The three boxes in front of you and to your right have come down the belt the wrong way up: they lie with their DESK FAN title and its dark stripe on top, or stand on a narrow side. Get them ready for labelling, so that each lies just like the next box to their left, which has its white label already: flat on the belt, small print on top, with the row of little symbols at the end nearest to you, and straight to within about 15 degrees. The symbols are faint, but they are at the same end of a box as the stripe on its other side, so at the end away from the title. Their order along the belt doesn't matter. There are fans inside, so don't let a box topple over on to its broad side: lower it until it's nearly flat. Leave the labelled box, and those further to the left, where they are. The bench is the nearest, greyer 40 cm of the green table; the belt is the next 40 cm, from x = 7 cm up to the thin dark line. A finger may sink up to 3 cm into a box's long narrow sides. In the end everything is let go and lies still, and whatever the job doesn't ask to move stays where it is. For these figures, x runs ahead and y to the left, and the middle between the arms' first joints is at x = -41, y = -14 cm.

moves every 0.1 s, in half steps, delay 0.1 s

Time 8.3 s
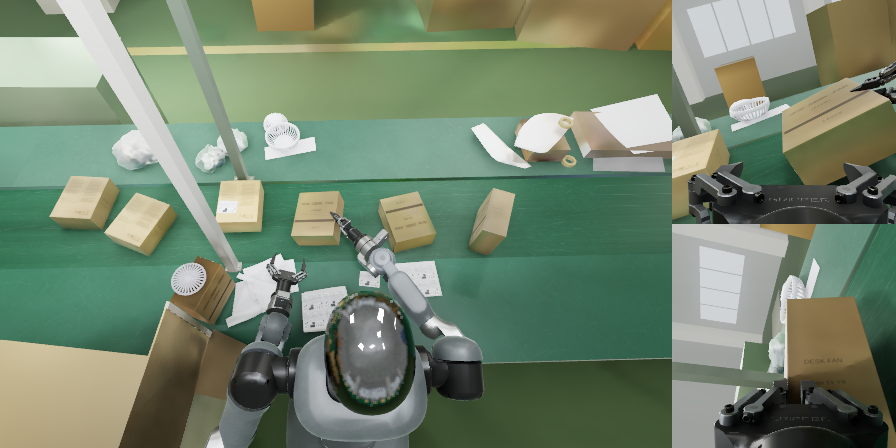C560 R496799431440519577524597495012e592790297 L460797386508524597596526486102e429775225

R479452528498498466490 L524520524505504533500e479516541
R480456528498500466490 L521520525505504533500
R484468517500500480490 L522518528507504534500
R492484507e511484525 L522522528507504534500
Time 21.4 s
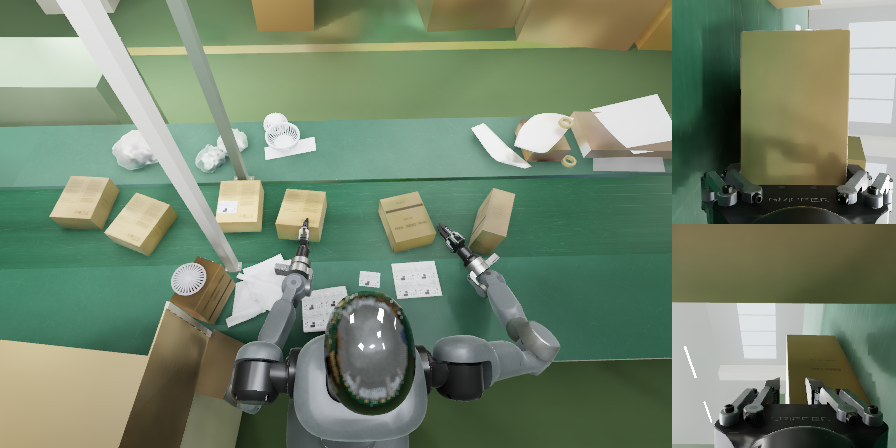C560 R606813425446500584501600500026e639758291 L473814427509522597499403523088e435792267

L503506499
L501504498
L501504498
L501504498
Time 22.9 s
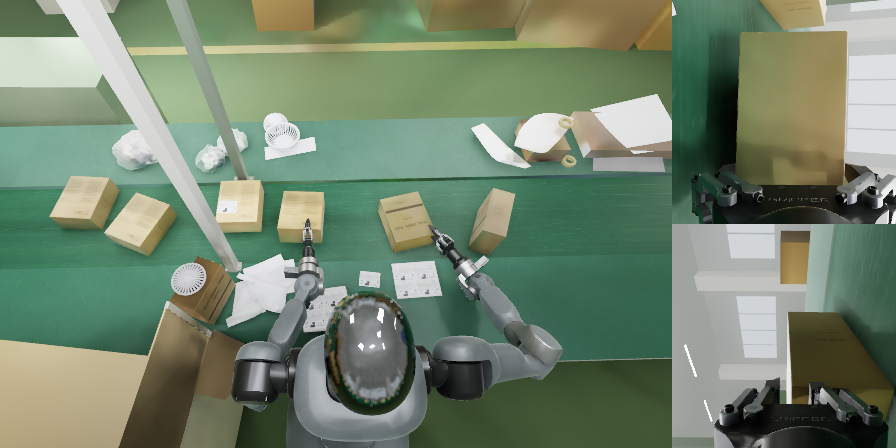C560 R595812423446500584501600500026e640757288 L473816426495524597499403524099e440793269

L495486502
L494486504
L497488503
R477500492500496500500 L497500483496500500500
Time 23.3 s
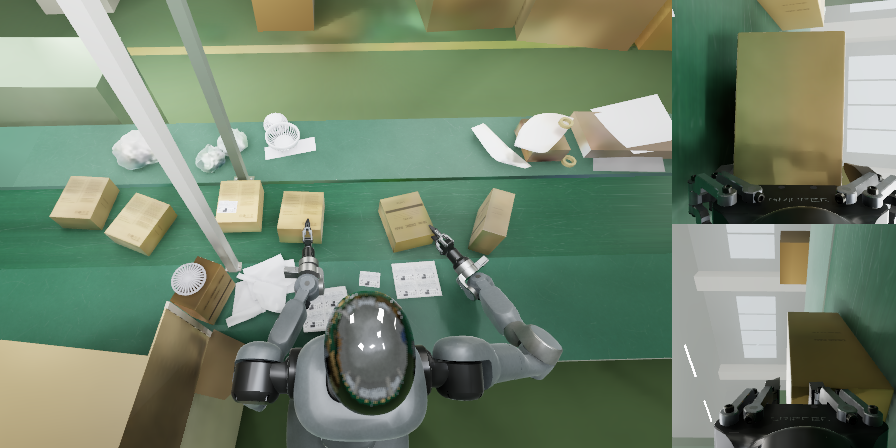C560 R595812423446500584501600500026e640757288 L473815426494524597499403524102e439793268

R456500486500490500500 L500510462487500499500
R444500483500488500500 L505516452483500499500
R438502483499486502500 L508510453483500499500
R434502481499486502500 L507502451486502498500
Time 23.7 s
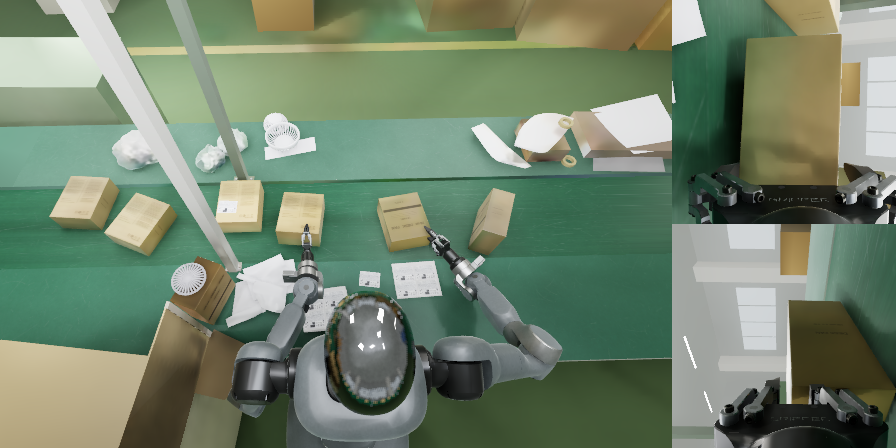C560 R589812421442500582501600500026e640758288 L472818419494533594499406533102e437792264

R434502481500486500500 L505496445488502497500
R436500482500486500500 L496480441492500499500
R436500482499486502500 L491468439495500498500
R456500486499490502500 L494476460e501492459
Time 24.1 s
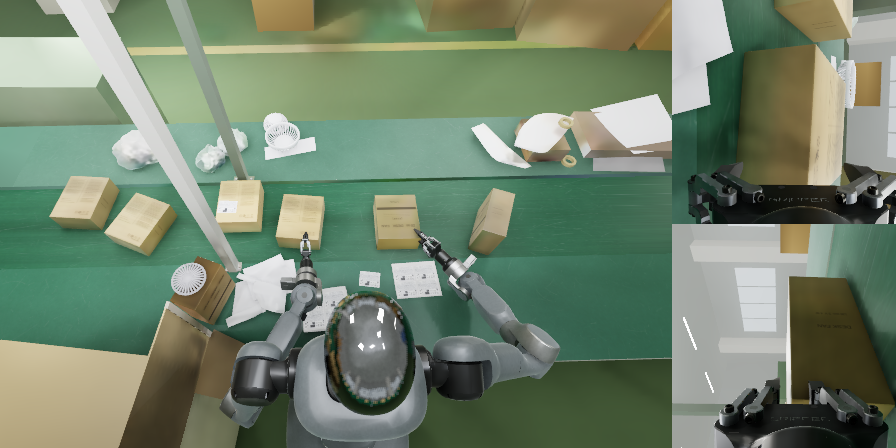C560 R579812418436500577501600500026e639758289 L472816408494540591498408540102e433790258

R463502490499492502500 L487472466497500497500e506492459
R463502490500492500500 L481466454495500496500
R459502488500492500500 L481458456
R471502491500492500500 L482458457497500497500
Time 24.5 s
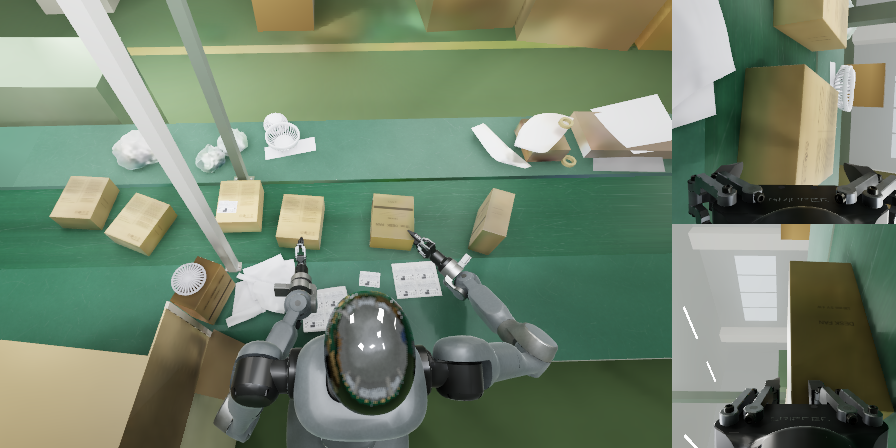C560 R574812417433500574501600500026e638759290 L469811401495542591496409542102e431788250

R482500496500494500500 L479458451496500494500e497482448
R490502498 L479456455e504482447
R510502507 L489476475
R526500514 L499494493
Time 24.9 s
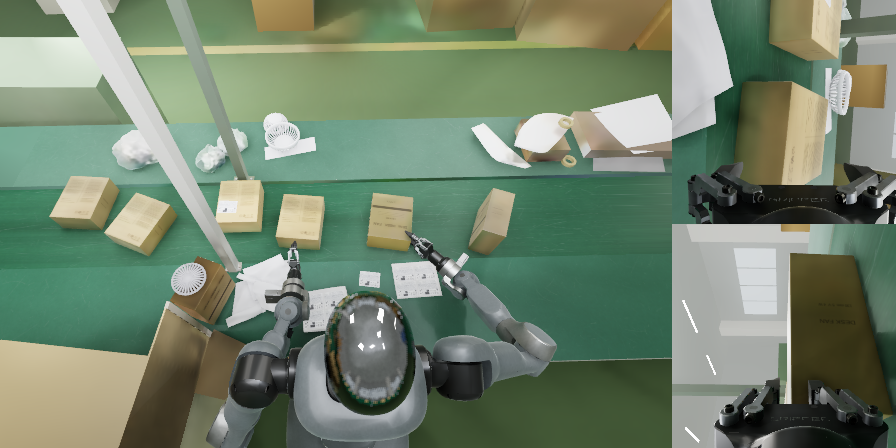C560 R571812416431500572501600500026e638759291 L464801391496543590494410543102e429784240

R530500516e502490521 L502506496
R527500512e504488520 L502506496
R522502510 L501506498
R524500511 L501506498
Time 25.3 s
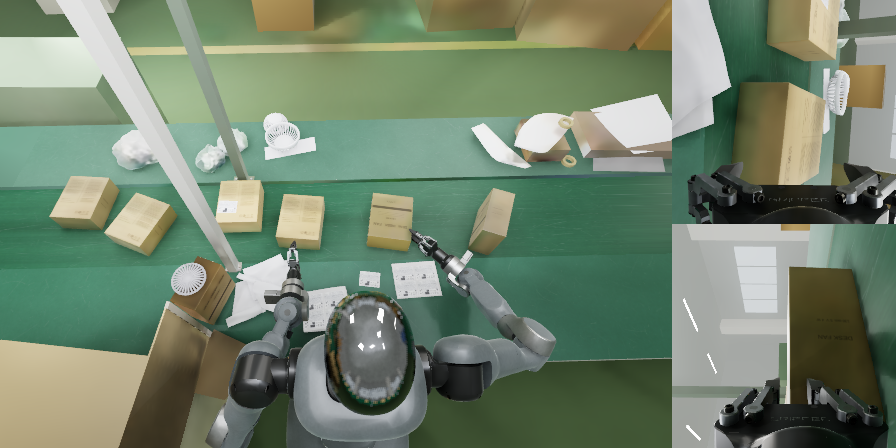C560 R576813418430500572500600500026e638758294 L464800391496543590494410543102e429783240

R518500508 L501506498
R513500506 L501504498e511502496
R509500504 Le511502496
R509500504e501490516
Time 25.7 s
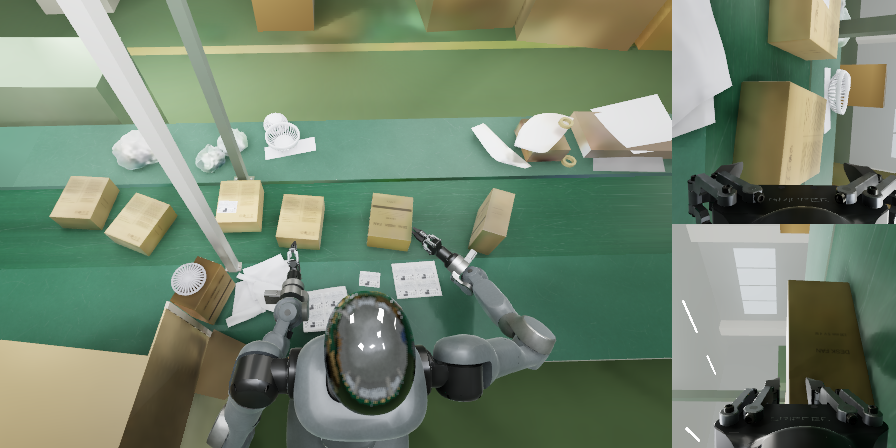C560 R579813420430500572501600500026e638758295 L464801391497543590494410543102e430783239

R509500504e502488519
R513500506
R509498504
R504498502
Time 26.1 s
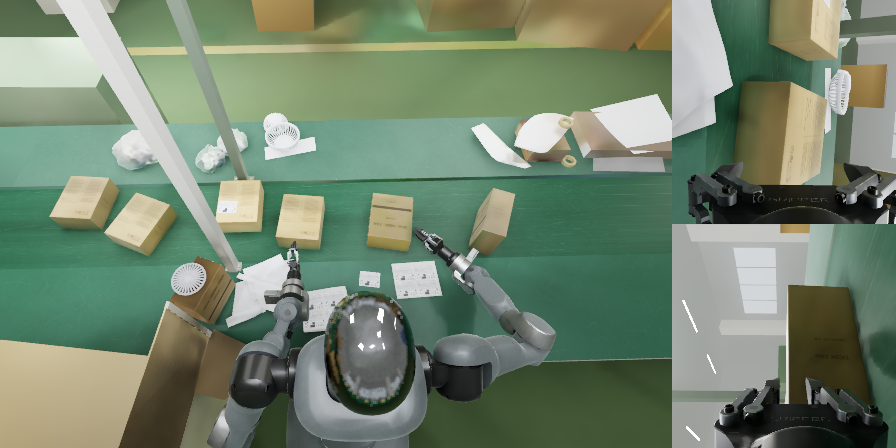C560 R581813421430500572501600500026e638756297 L464801391496543590494410543102e430784239

hold
hold
R488500525500504500500
R475500550500508500500
R460498554
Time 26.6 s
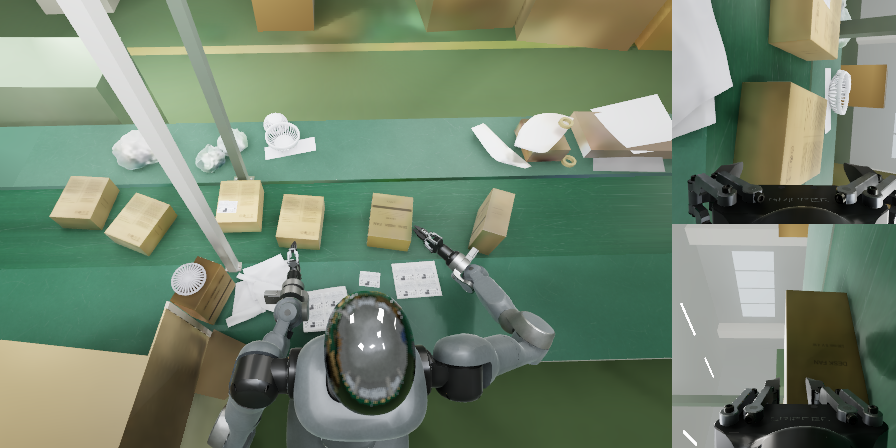C560 R580813424432501573501600500026e637757298 L464801391496543590494410543102e430784239

R463496542
R473498534
R486498522
R493500510500500500473
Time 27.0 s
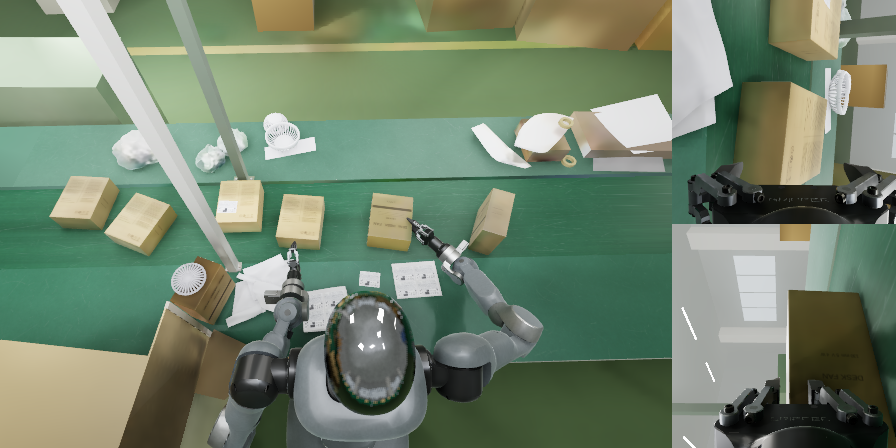C560 R574813431433500574501600500026e633760303 L464801391496543590494410543102e430784239

R501502503500500500473
R499498502500500500483
R497496503502500501488
R497494503502500501488
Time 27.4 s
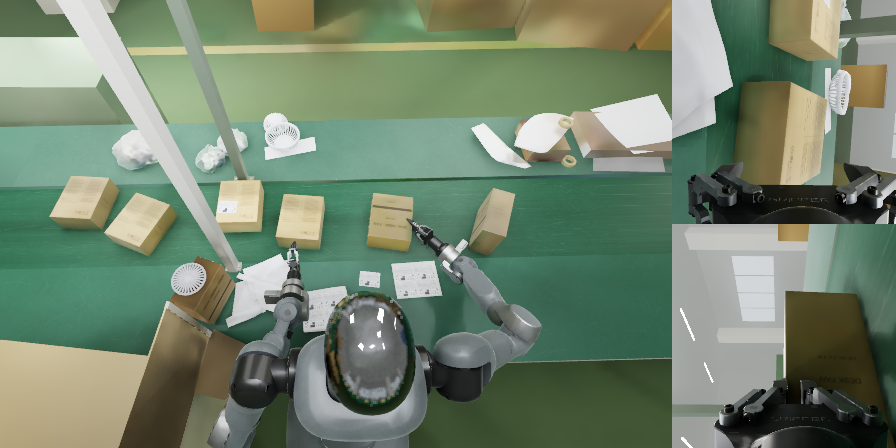C560 R574814432433501574501600500013e633760304 L464801391496543590494410543102e430784239

R497494501502500501488
R497480501
R499468502
R504458502
R504458502e522472495
R502472501e515480500
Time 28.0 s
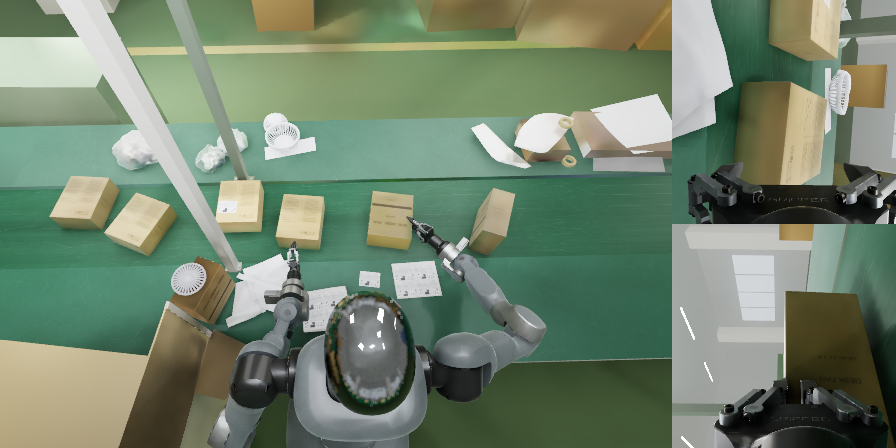C560 R573810432433501574501600500013e634759303 L464801391496543590494410543102e430784239

R499486502
R499494502
R501494503
R501494503
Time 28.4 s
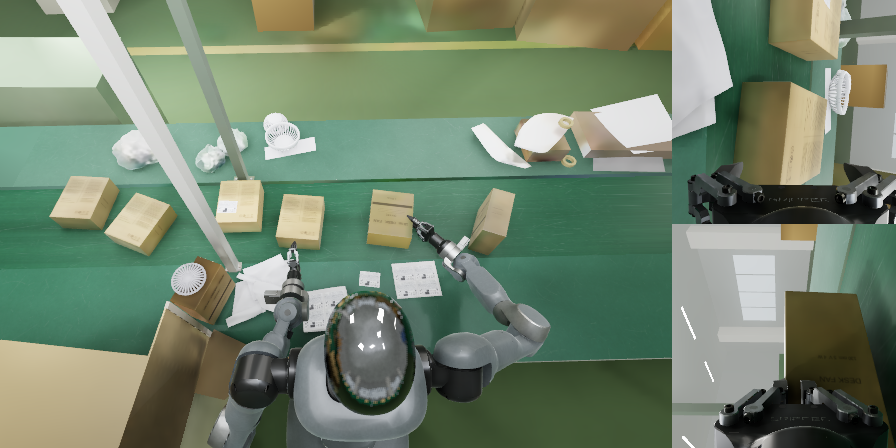C560 R573807432433501574501600500013e636756303 L464801391496543590494410543102e430784239

R501494503
R502494501
R502496501
hold
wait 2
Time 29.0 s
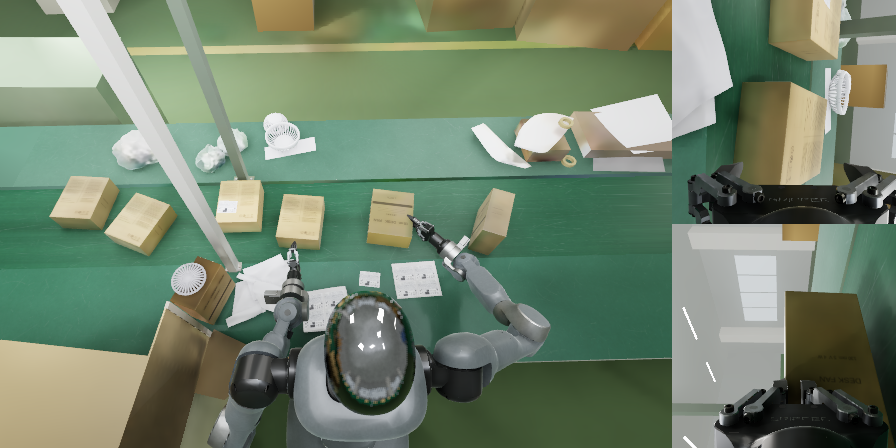C560 R573806432433500574501600500013e637756303 L464801391496543590494410543102e430784239

hold
R495484498507492490490
R490468493514482480490
R490456493518480475490
R490458493519480473490
R486460492518478475490
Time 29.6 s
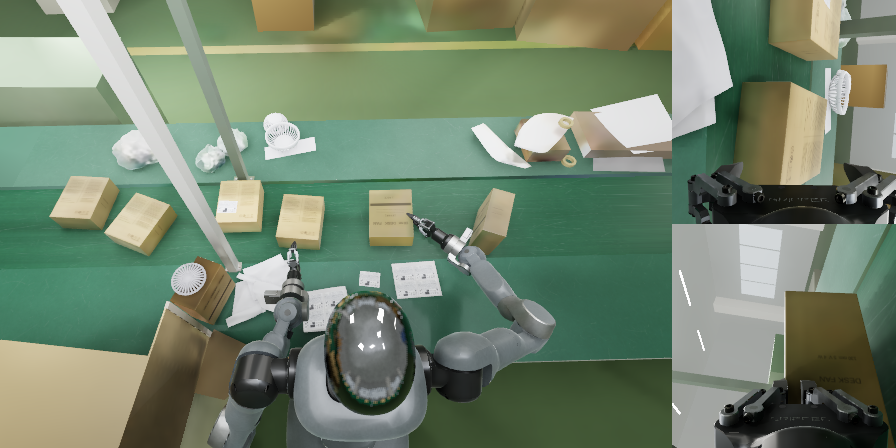C560 R571800431425504566515598511013e638752305 L464801391496543590494410543102e430784239

R486460492518478475490
R490460493518480475490
R490460493518480475490
R486458492518480475490e513456519
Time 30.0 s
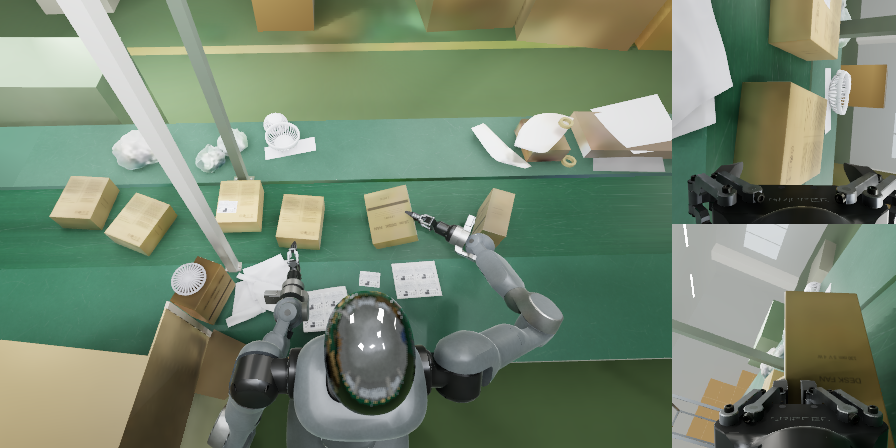C560 R569794429417510555528593525013e640746308 L464801391496543590494410543102e430784239

R486458492518480475490e513454519
R488460492519480473490
R487460494519480473490
R488458492518478475490
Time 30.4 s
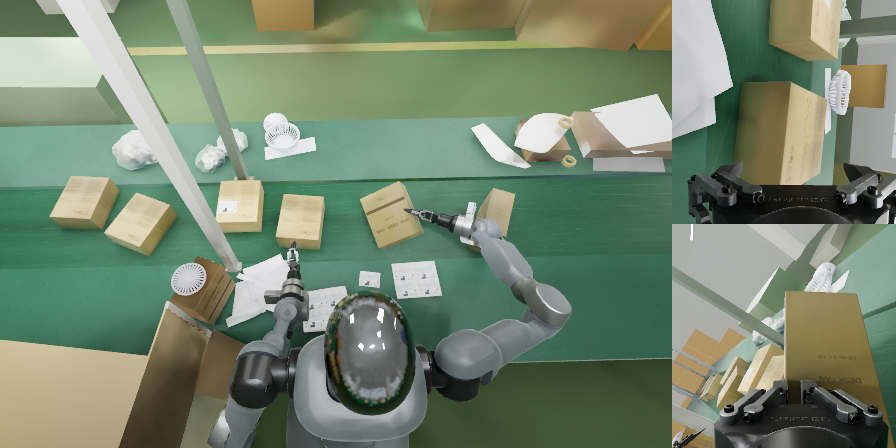C560 R566786427413520544540582541013e643738311 L464801391496543590494410543102e430784239

R488456492518478475490
R489458495518480475490
R487458494520480476490
R487460494521480474490e502454519
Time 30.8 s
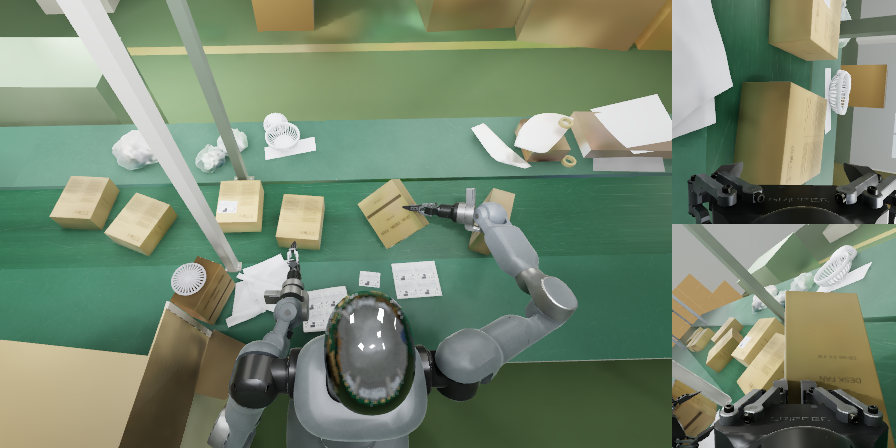C560 R563777425411533532546566560013e643731315 L464801391496543590494410543102e430784239

R489460495519480473490e502450519
R490458493519480473490
R489458495518480475490
R485460493518478475490
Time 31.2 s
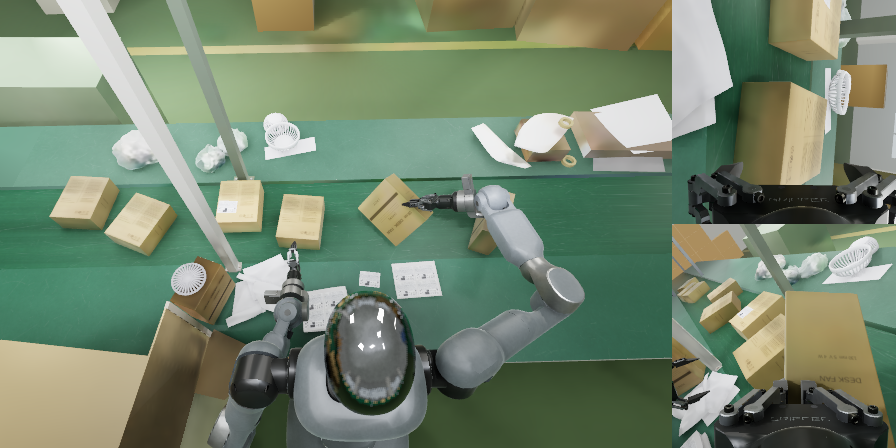C560 R561769423414546524547548574013e644722318 L464801391496543590494410543102e430784239

R485460495521478474490
R485460495521480474490
R486460496520480476490e494448517
R487460494518478475490e492444518
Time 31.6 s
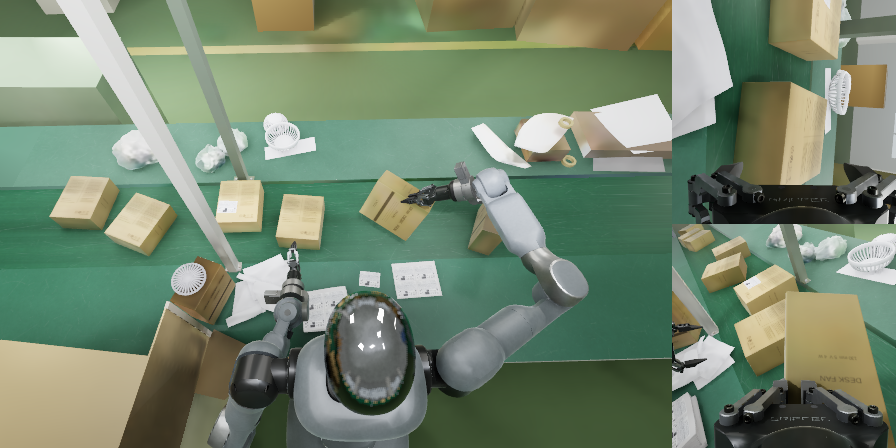C560 R559763421420557518542531585013e643716321 L464801391496543590494410543102e430784239

R489460495519478473490
R488460497521480474490
R486462496521480474490
R485478495522478477490
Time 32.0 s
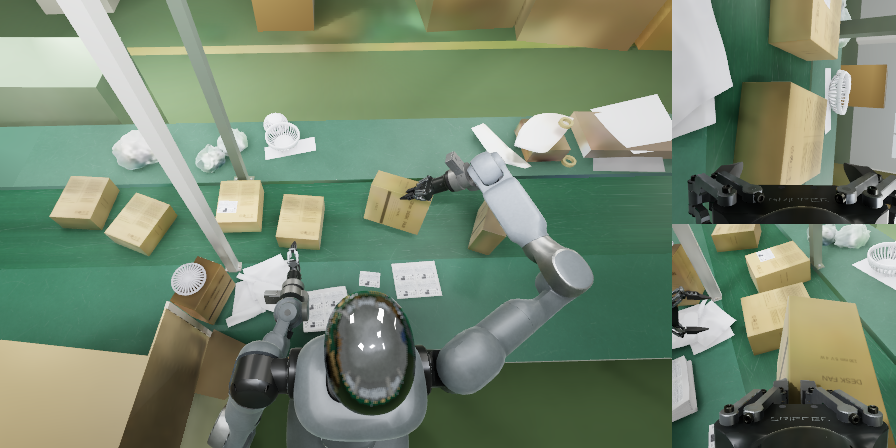C560 R557754419430570514530511595012e641706325 L464801391496543590494410543102e430784239

R485496495522476481490
R489536491519476487490e497488501
R490562489521476492490e503506497
R494552493513486495490
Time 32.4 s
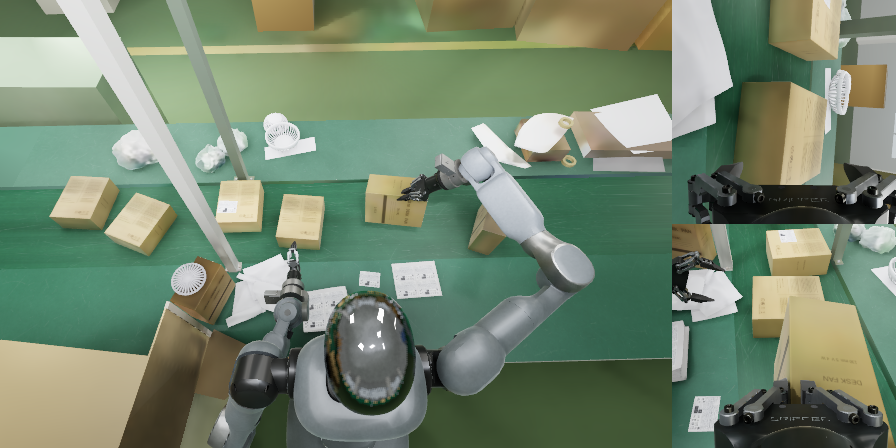C560 R553756417436576514513493599012e639702326 L464801391496543590494410543102e430784239

R496552494510488498490
R495562496515484500490
R497578492513482500490
R498580490513482500490
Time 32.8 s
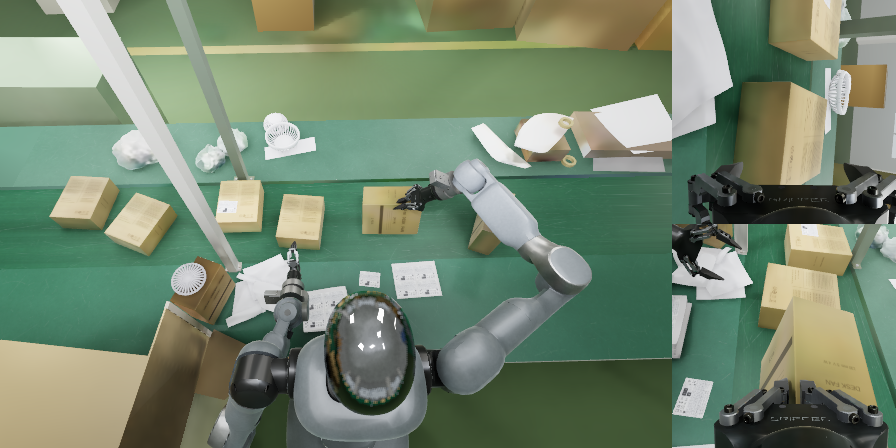C560 R552767414435575512500484599011e640706325 L464801391496543590494410543102e430784239

R494576493515482500490
R493576490515482500490
R494570493513484500490e497542501
R495562496509488500490e497540501
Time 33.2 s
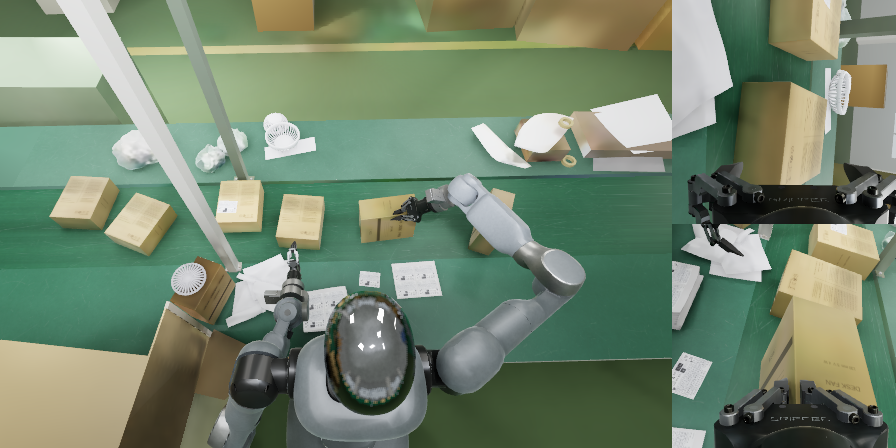C560 R551782412434574511486473595011e640711325 L464801391496543590494410543102e430784239

R494546499508492501490
R495536502508494501490
R497530503
R498528504
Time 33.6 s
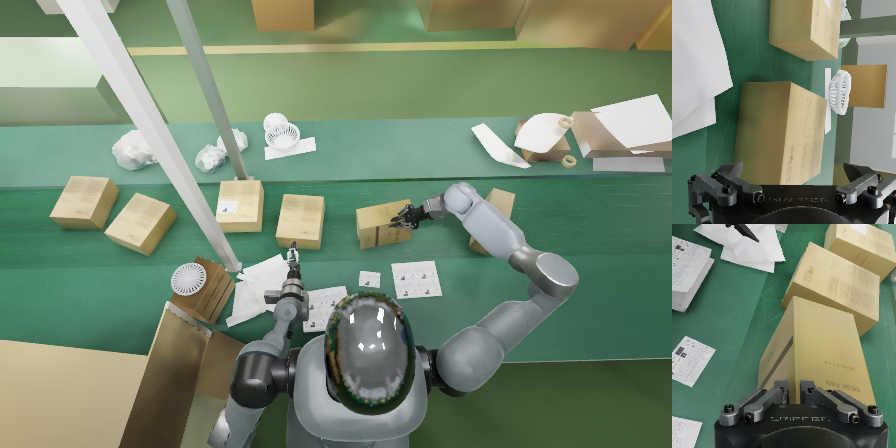C560 R550791411433573510480469593011e640717325 L464801391496543590494410543102e430784239

R500524504503500499490
R500520504
R500516504
R498514505502498501490
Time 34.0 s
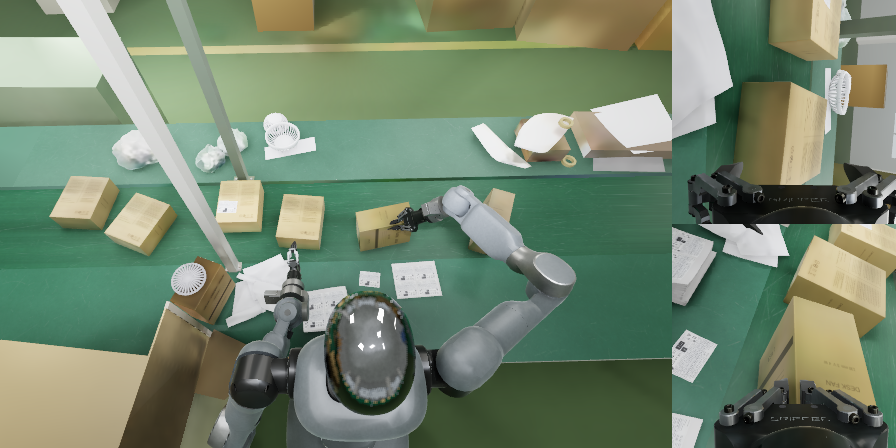C560 R550795410433574510479469593011e639718326 L464801391496543590494410543102e430784239

R499514506
R500516504
R499516502
R497514501
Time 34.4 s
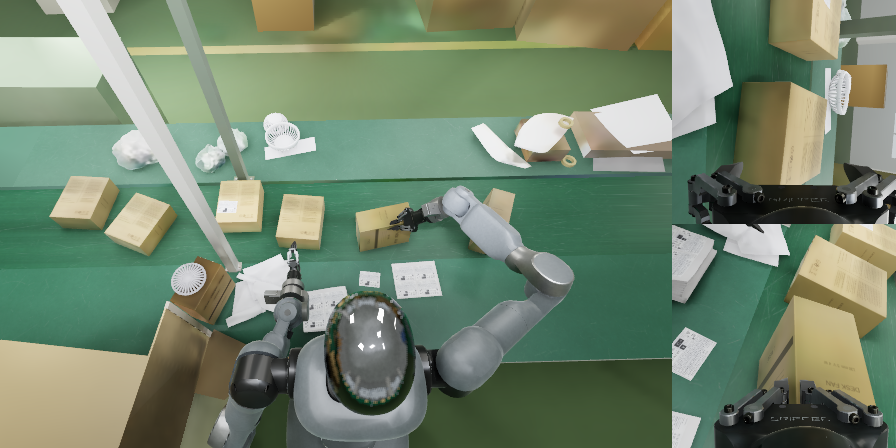C560 R550796411432573509478468592011e639718326 L464801391496543590494410543102e430784239

R497512501
R497512501
R497512501
R498508499
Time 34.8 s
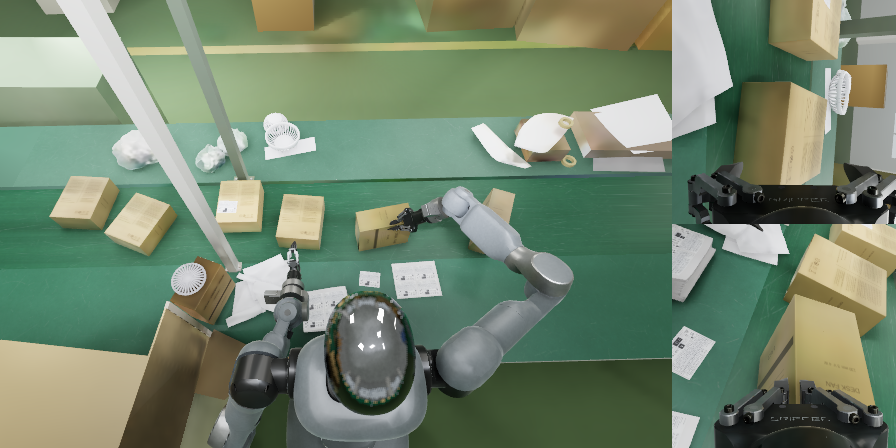C560 R550797411432573510479468592011e639719326 L464801391496543590494410543102e430784239

R498508499
R498506499
R500504500
hold
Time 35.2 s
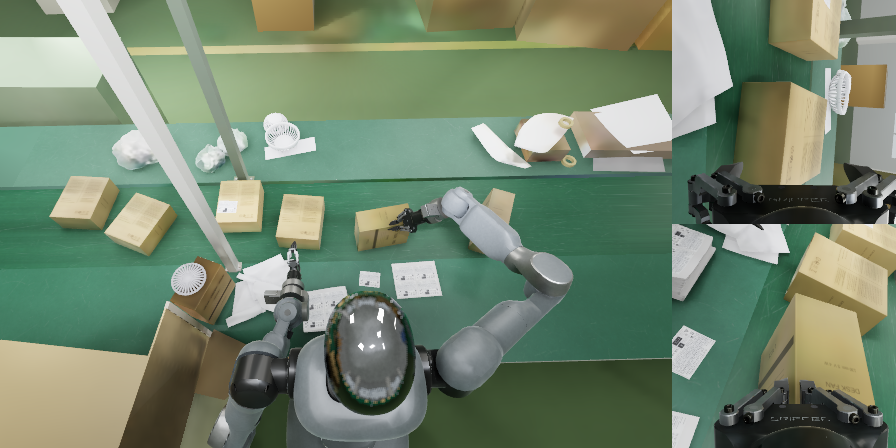C560 R549797411432573510479468592011e639719326 L464801391496543590494410543102e430784239

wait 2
R498502499503500499514
R498502499503500499511
R501500498500500500507
R506500501
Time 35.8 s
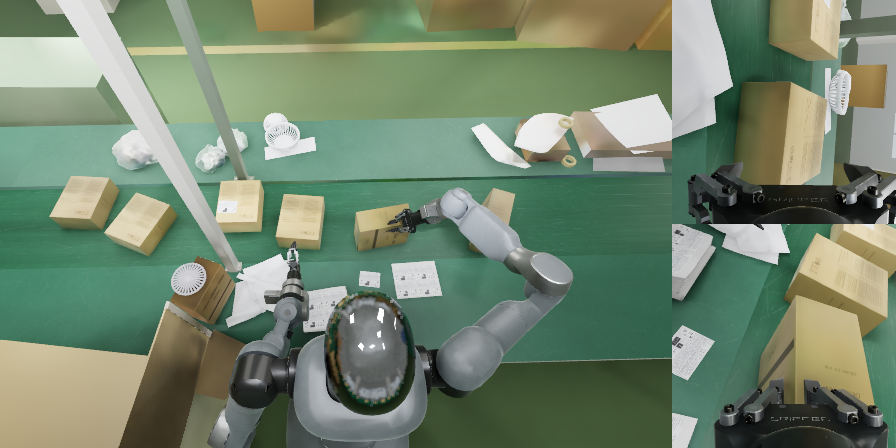C560 R549797411432573510478467592019e639719326 L464801391496543590494410543102e430784239

R504500502
hold
hold
R516482499
R533464495
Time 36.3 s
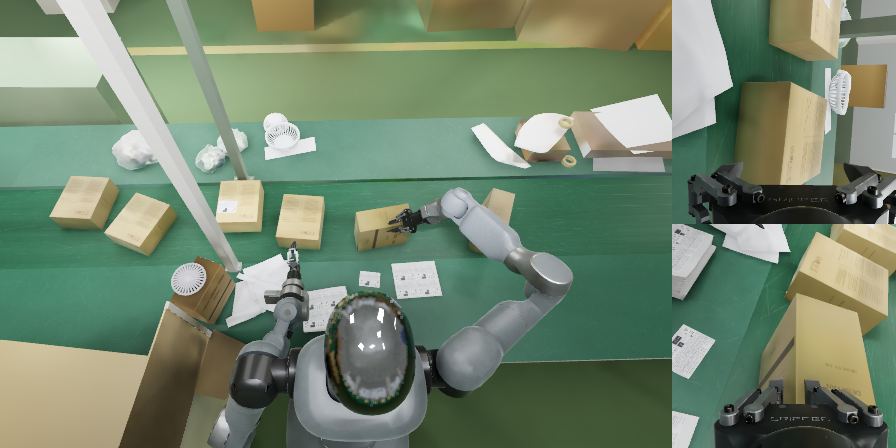C560 R550797411433573510478467592020e639719326 L464801391496543590494410543102e430784239

R538452500501500498500
R533452500502500496500
R514458504501502489517
R501466507498504479517
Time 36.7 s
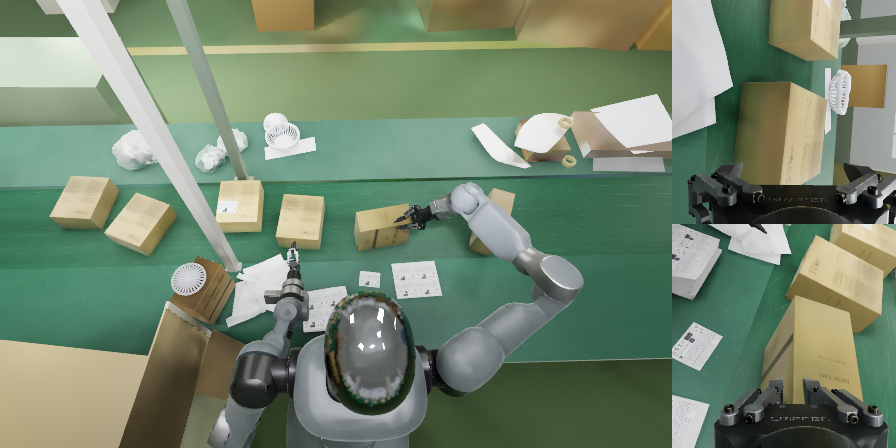C560 R556789410435575510478468592022e641715324 L464801391496543590494410543102e430784239

R476478509498504471535
R463490514498504466527e464484550
R455494512498502466540e450484561
R451492515498502466528
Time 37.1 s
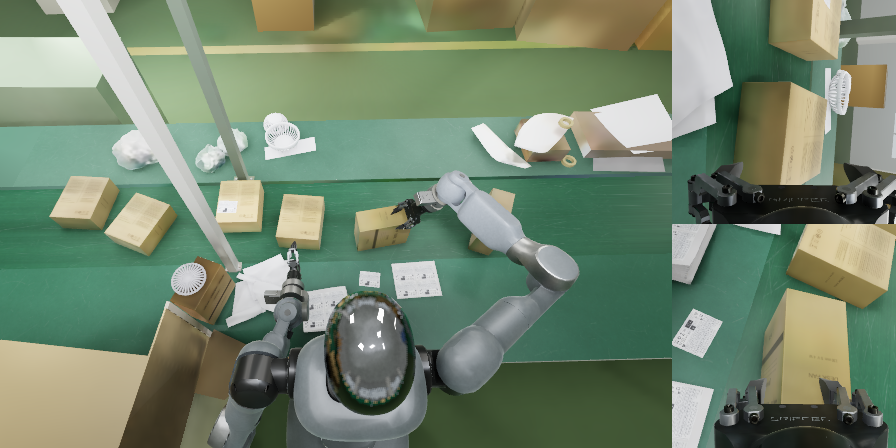C560 R555787412451587511477475594055e638711329 L464801391496543590494410543102e430784239

R456492515497502463535
R458494514497504463523
R465496515498504462514
R468498512497504463500
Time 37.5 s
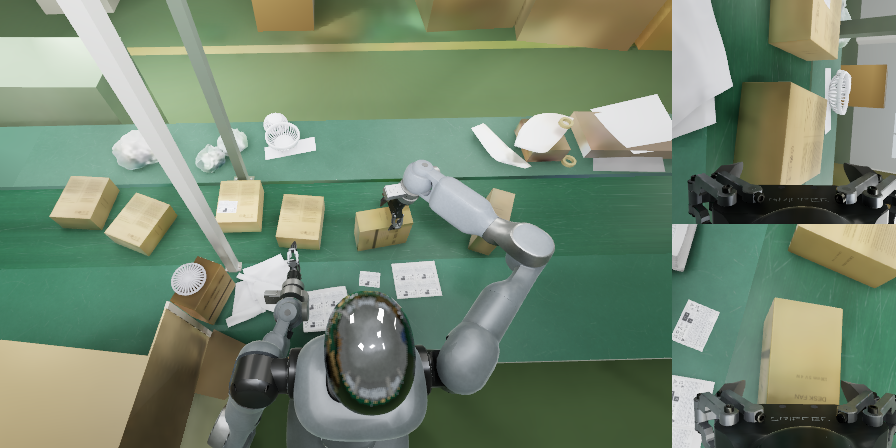C560 R546786415475596510475484595097e624705342 L464801391496543590494410543102e430784239

R479498508498502479500
R485498509498502479500e439454527
R490498508498506475500e425444530
R479494508498502475500
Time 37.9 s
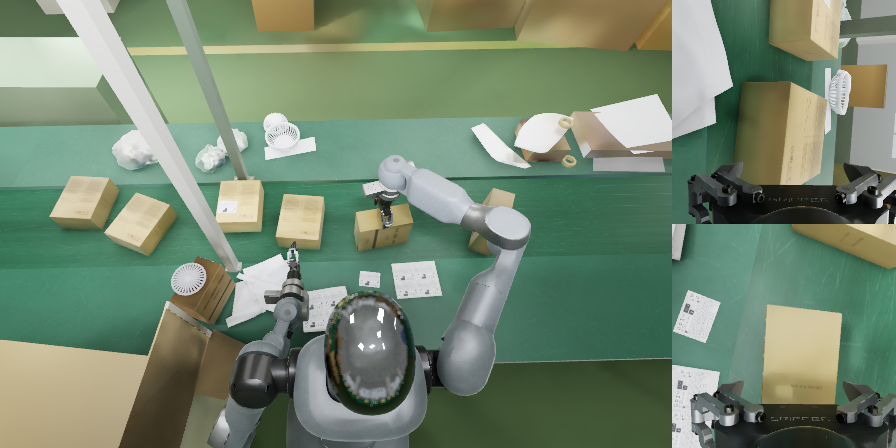C560 R541786416497600507475492596101e609697352 L464801391496543590494410543102e430784239

R492498507500502487500
R496498509501502489500
R497498507500504487500e448460509
R487498505500502487500e434452510
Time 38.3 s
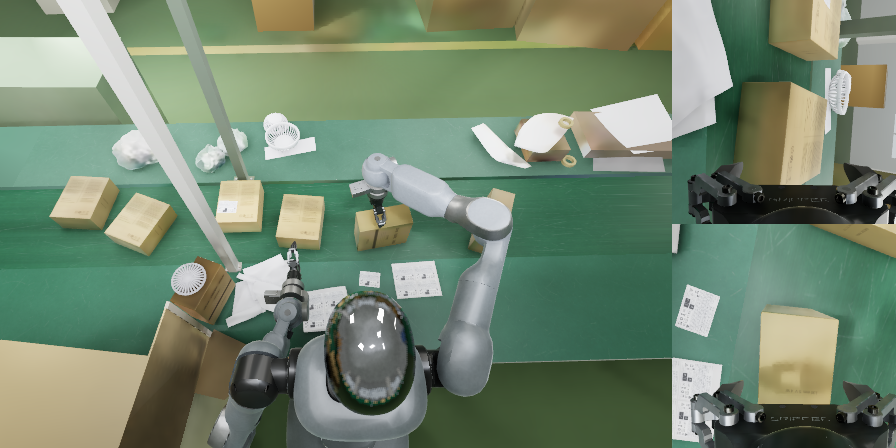C560 R539786417507600506476496597101e599692355 L464801391496543590494410543102e430784239

R495494511501502483500
R494496508500502485500
R493498506499502488500
R498498505e471482500
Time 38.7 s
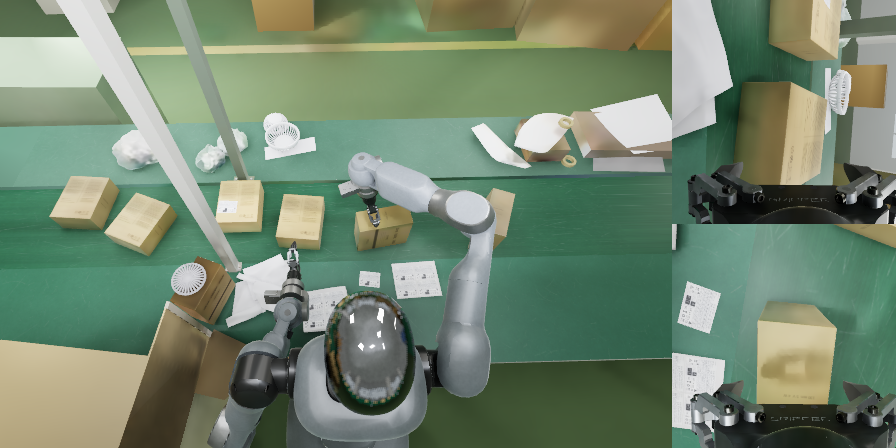C560 R536786417518598505477500597101e586685357 L464801391496543590494410543102e430784239

R502498505e486484498
R504496506
hold
hold
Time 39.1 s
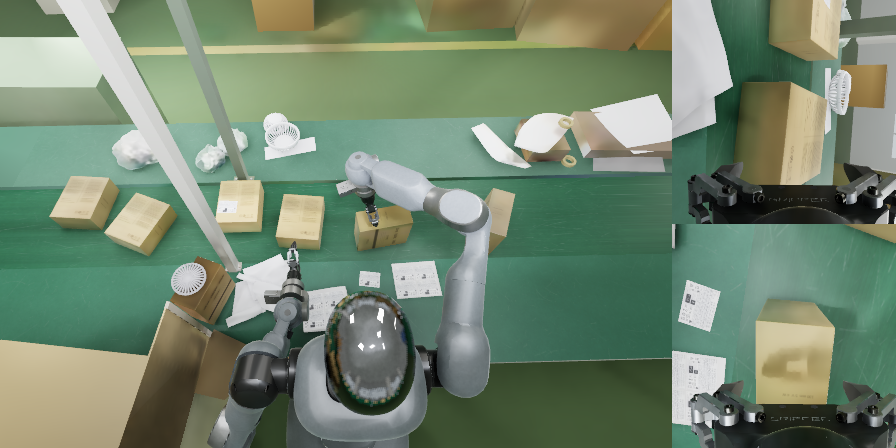C560 R536785418520598504478500597101e583684357 L464801391496543590494410543102e430784239

hold
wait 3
R510528502
R518554504500504500500
R524570500
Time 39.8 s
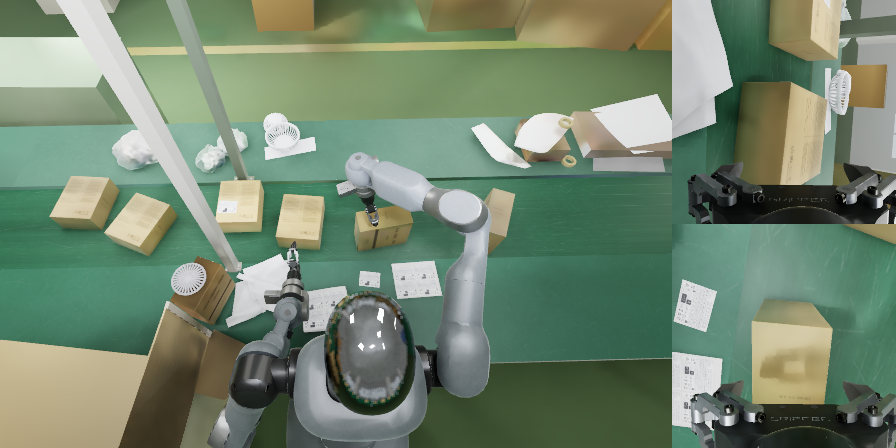C560 R536788419520598505478500597101e583685358 L464801391496543590494410543102e430784239

R522568501
R513540501e494512504
R511536501e492508503
R510536507
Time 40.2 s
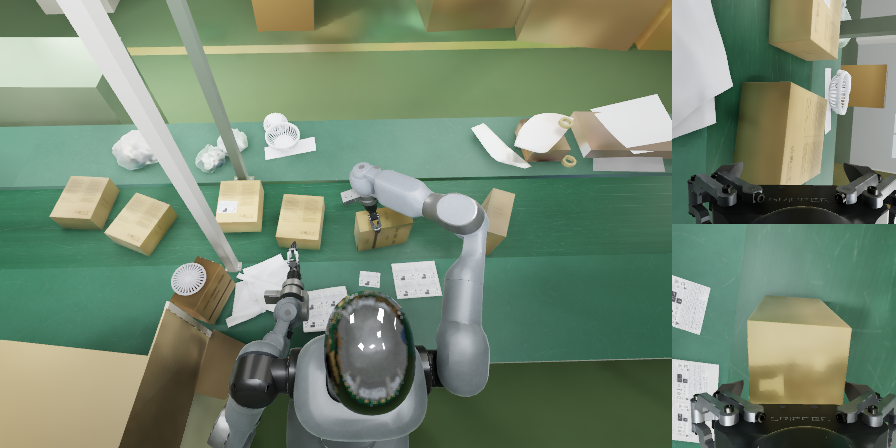C560 R540799418520598503479501598101e584690359 L464801391496543590494410543102e430784239

R511544501
R507528499
R503508499500502500460
R501500503500500500460
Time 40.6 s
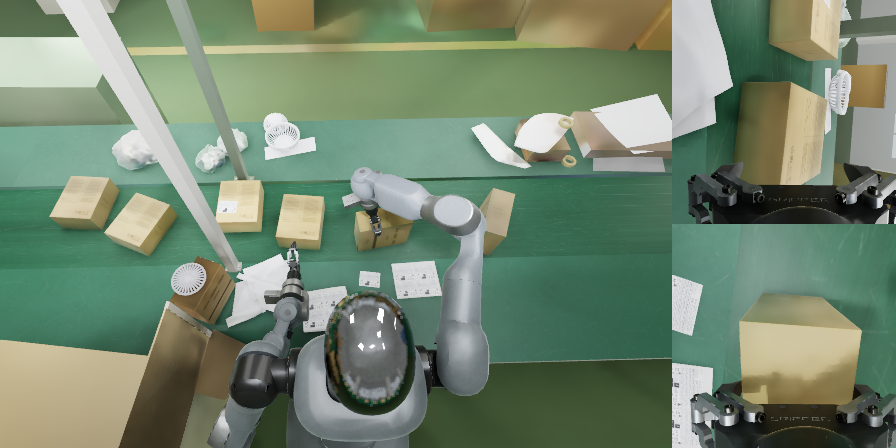C560 R541806419520598504479500598096e583694360 L464801391496543590494410543102e430784239

R502500501500500500460
R502500501500500500460
R502500501500500500460
R502500501500500500460
